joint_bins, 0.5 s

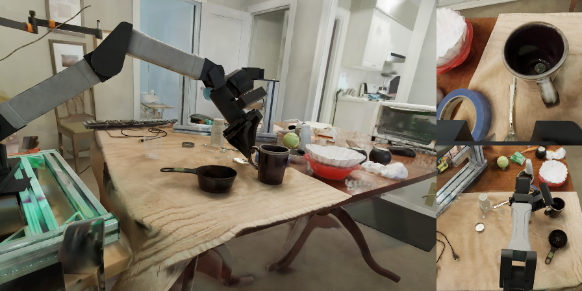R joints -4 146 132 -42 30 64, 604 -93 45, 44 -53 -72, -89 -32 -31, 24. Camera 204 -655 232, 45 86 -25, 89 -45 8

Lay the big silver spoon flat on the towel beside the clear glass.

128 127 125 130 128 128 83
